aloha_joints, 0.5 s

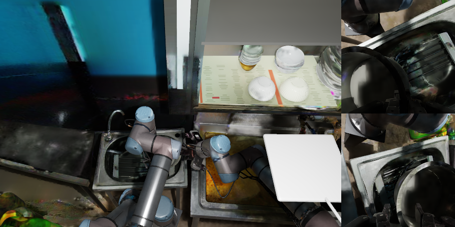R joints 136 -86 104 -136 -69 47, 252 294 196, 5 57 -82, -11 82 56, 44. L joints 94 -126 118 -86 -89 9, 246 461 197, 6 2 -100, 7 100 3, 11. Camera -303 106 1340, 55 24 -80, 37 -93 -2
[1.647, -2.197, 2.068, -1.501, -1.553, 0.156, 0.12, 2.379, -1.506, 1.814, -2.375, -1.202, 0.824, 0.50]

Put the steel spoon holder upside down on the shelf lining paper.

[1.647, -2.197, 2.068, -1.501, -1.553, 0.156, 0.00, 2.406, -1.414, 1.833, -2.490, -1.206, 0.850, 0.05]
